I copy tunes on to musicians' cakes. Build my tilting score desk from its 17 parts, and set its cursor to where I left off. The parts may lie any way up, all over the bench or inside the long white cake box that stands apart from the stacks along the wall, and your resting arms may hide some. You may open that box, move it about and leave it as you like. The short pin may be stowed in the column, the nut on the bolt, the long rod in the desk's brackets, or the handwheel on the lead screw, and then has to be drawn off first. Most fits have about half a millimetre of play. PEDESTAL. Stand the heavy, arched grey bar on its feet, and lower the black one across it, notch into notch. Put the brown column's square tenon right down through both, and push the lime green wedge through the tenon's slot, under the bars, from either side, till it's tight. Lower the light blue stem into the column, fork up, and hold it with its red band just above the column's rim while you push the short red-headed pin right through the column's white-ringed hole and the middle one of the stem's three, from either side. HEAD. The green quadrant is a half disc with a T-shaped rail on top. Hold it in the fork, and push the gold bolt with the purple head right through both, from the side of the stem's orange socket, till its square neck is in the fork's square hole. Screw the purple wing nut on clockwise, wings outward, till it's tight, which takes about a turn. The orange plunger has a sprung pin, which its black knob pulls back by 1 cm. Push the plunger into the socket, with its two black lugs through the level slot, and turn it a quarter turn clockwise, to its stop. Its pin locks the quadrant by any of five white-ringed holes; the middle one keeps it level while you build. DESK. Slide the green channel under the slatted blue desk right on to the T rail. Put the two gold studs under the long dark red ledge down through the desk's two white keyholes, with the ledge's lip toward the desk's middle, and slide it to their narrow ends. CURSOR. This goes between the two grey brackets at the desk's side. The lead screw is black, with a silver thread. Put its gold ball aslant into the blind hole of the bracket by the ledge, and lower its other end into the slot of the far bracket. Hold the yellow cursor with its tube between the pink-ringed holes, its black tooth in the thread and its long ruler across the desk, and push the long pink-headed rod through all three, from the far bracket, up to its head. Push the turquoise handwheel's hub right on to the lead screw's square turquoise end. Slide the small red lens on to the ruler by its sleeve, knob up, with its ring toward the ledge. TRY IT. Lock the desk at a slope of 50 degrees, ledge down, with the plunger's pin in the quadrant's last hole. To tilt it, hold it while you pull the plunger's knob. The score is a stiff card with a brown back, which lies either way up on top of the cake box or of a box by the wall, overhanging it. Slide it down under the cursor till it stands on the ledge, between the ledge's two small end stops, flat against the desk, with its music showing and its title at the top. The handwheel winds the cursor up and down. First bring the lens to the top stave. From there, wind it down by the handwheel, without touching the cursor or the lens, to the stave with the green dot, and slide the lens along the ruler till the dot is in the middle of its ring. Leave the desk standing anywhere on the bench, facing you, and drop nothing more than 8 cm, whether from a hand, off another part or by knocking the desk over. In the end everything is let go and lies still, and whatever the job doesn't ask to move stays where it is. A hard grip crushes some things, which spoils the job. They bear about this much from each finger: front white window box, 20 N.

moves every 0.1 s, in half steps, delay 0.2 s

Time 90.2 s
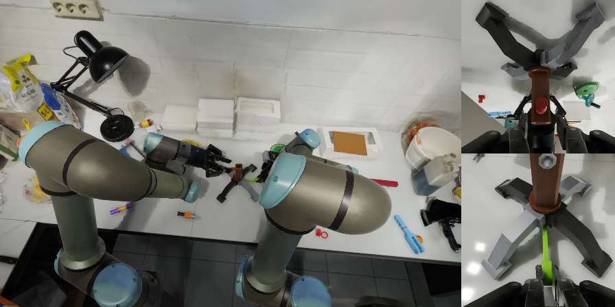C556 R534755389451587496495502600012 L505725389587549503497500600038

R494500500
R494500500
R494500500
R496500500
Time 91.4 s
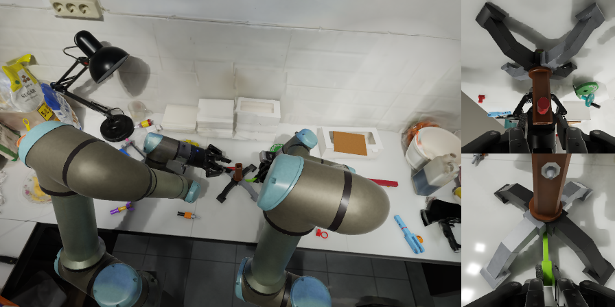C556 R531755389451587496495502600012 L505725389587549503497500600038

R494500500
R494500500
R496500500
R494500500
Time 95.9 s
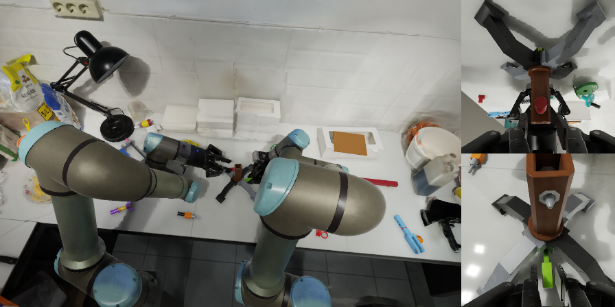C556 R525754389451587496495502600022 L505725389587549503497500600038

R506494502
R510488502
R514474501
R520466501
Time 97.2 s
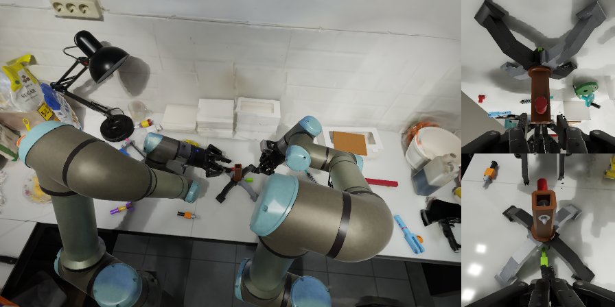C556 R531739390451587496496502600001 L505725389587549503497500600038

R528574495
R508522498
hold
hold
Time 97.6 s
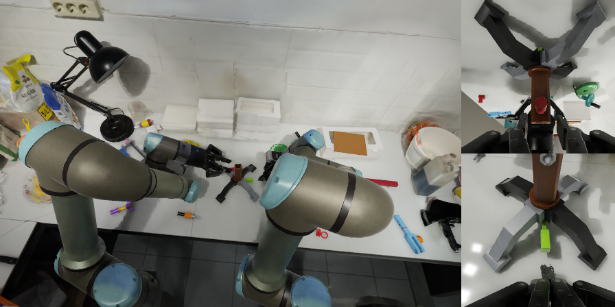C556 R537754390450587498496500600001 L505725389587549503497500600038

hold
R496502500
R492502498
R490504498
R490504498
R492504500
R492504498
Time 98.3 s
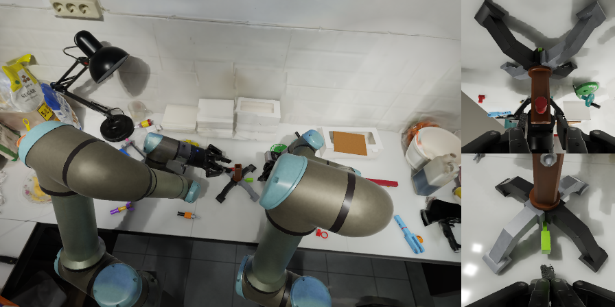C556 R536754390450587498496500600001 L505725389587549503497500600038

R494504498
R492502498
R494502500
R492504498
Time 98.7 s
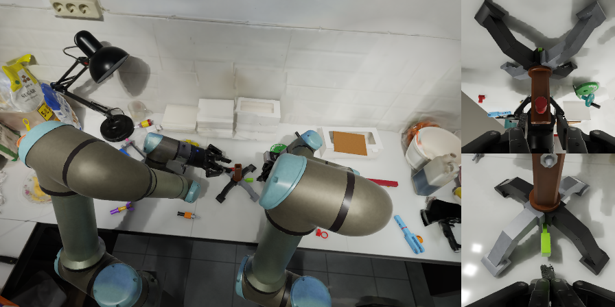C556 R535754390450587498496500600001 L505725389587549503497500600038

R494504498
R492504498
R494502500
R492504498
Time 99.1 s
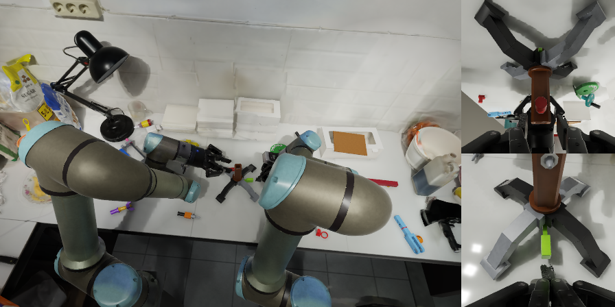C556 R534755390450587498496500600001 L505725389587549503497500600038

R492502498
R492504498
R494502500
R496502500
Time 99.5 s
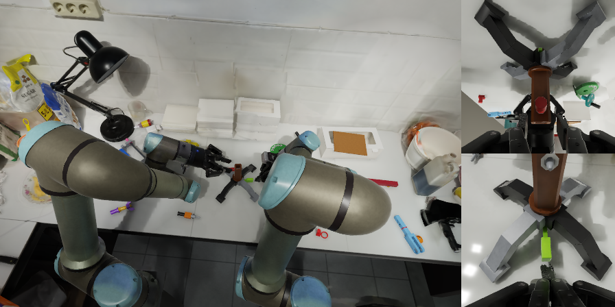C556 R533755389450587498496500600001 L505725389587549503497500600038

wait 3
R496500500
R496500500
R494500498
R496502498
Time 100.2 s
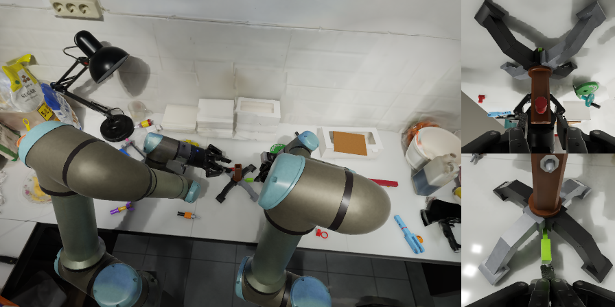C556 R532755390450587498496500600001 L505725389587549503497500600038

R494502498
R494500500
R494500500
R494500500
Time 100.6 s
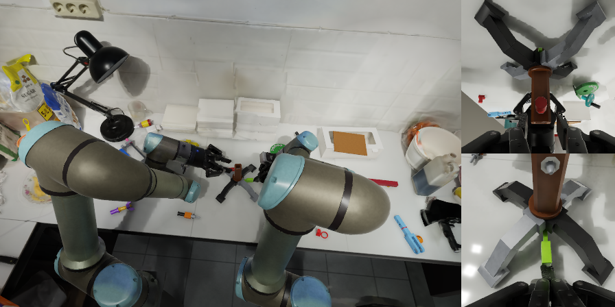C556 R531756389450587498496500600001 L505725389587549503497500600038

R494500500
R494500498
R494500498
R494500498
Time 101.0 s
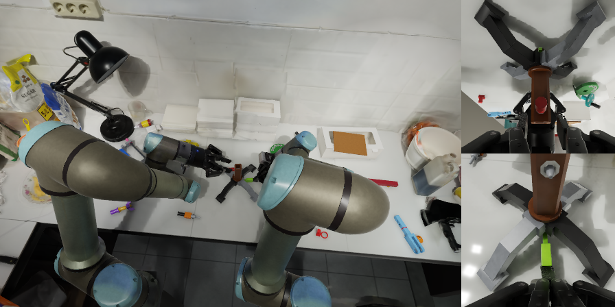C556 R530756390450587498496500600001 L505725389587549503497500600038

R492500498
R492500498
R500500500
R500500500
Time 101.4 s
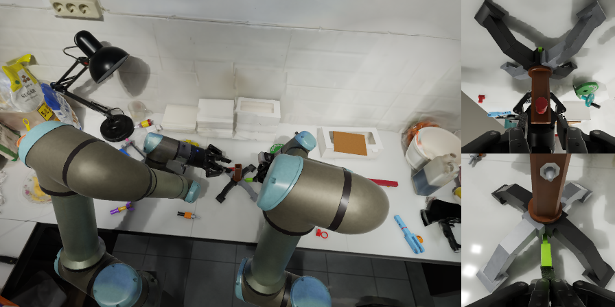C556 R530756390450587498496500600001 L505725389587549503497500600038

hold
hold
hold
R506496500
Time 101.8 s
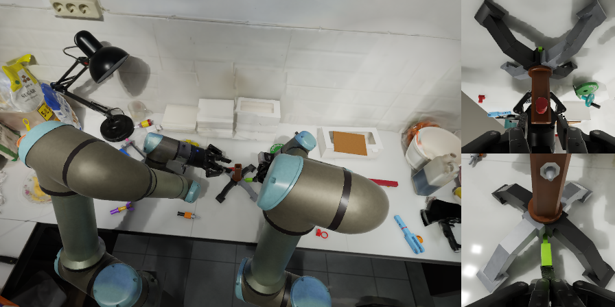C556 R530756390450587498496500600001 L505725389587549503497500600038

R510494500
R514492501
R514494501
R514494501
R512494499
R510494502
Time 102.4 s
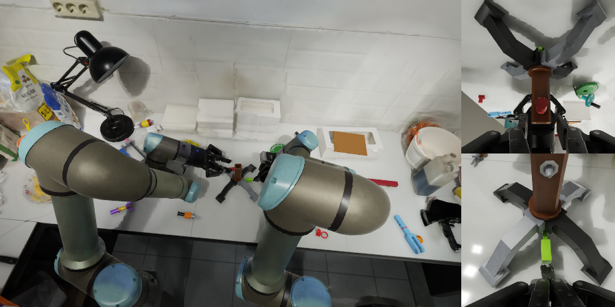C556 R532755389450586498496500600001 L505725389587549503497500600038

R510494502
R510496502
R510496500
R508496500
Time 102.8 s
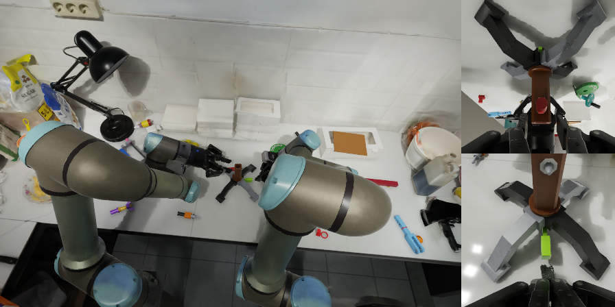C556 R533754390450586498496500600001 L505725389587549503497500600038

R508494500
R508496502
R508496502
R506496502
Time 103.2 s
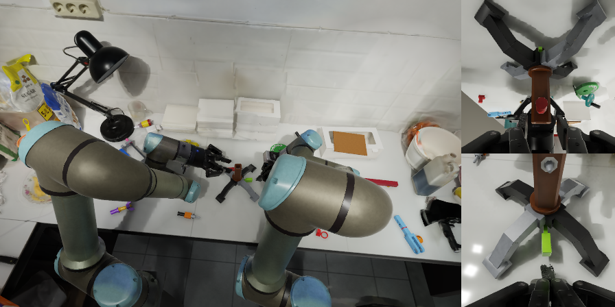C556 R535753389450586498496500600001 L505725389587549503497500600038

R506496500
R506496500
R508496500
R508496502
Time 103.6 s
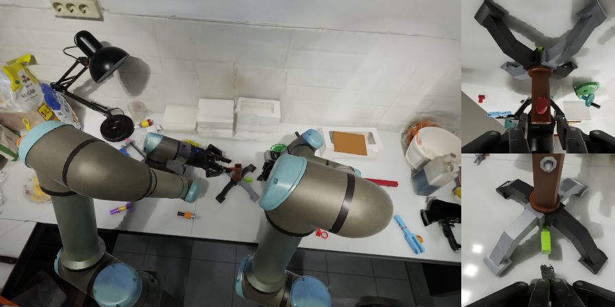C556 R535753389450586498496500600001 L505725389587549503497500600038

R508496502
R506496502
R506498500
R504498500
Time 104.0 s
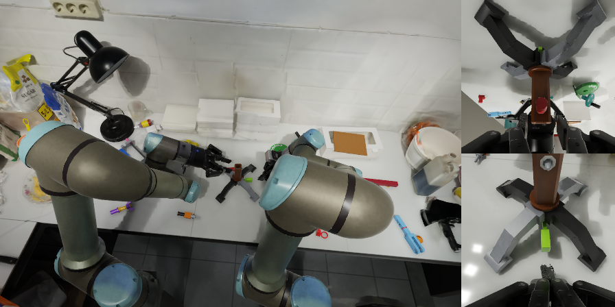C556 R536753390450586498496500600001 L505725389587549503497500600038

hold
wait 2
L480486499
L444462497500498502500
L430450495
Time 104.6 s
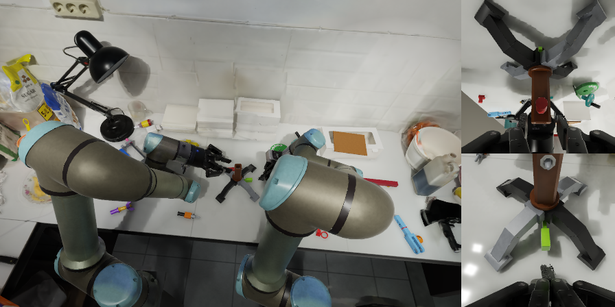C556 R537752390450587498496500600001 L504725389587550503497500600038

L454466496
L486490499
hold
hold
